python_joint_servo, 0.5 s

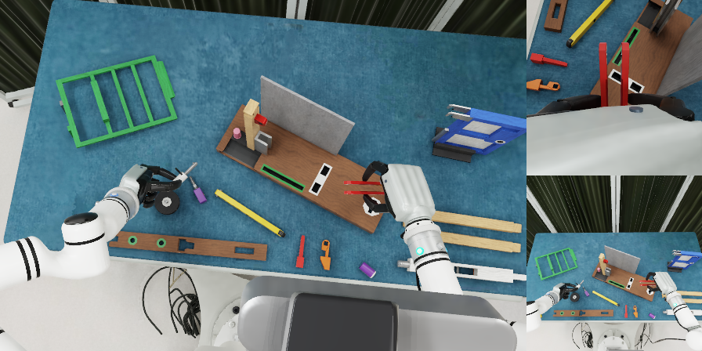R joints 41 -66 8 -122 -44 64 -18, 399 -166 176, 5 62 -78, 98 10 15, 24, tips -9 79 132, -8 126 138, -15 90 84, -33 89 79, -52 94 76. L joints -39 -64 -38 -114 -47 49 28, 382 206 137, 24 -86 -45, 47 51 -72, 14, tips -7 74 133, -5 113 140, 6 84 87, 23 85 82, 42 91 79. Camera 202 15 1118, 21 2 -98, 10 -99 0
right.servo_j([0.720, -1.151, 0.137, -2.133, -0.761, 1.118, -0.315])
right.gripper.move(0.024)
right.move_thumb(-0.009, 0.079, 0.132)
right.move_index(-0.008, 0.126, 0.138)
right.move_middle(-0.015, 0.090, 0.084)
right.move_ring(-0.033, 0.089, 0.079)
right.move_little(-0.052, 0.094, 0.076)
left.servo_j([-0.674, -1.111, -0.658, -1.996, -0.822, 0.863, 0.485])
left.gripper.move(0.014)
left.move_thumb(-0.007, 0.074, 0.133)
left.move_index(-0.005, 0.113, 0.140)
left.move_middle(0.006, 0.084, 0.087)
left.move_ring(0.023, 0.085, 0.082)
left.move_little(0.042, 0.091, 0.079)

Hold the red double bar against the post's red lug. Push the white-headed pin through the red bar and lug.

right.servo_j([0.776, -1.356, 0.262, -2.156, -0.590, 1.251, -0.298])
right.gripper.move(0.000)
right.move_thumb(-0.009, 0.078, 0.132)
left.servo_j([-0.783, -1.069, -0.712, -1.825, -1.350, 0.755, 0.706])
left.gripper.move(0.000)
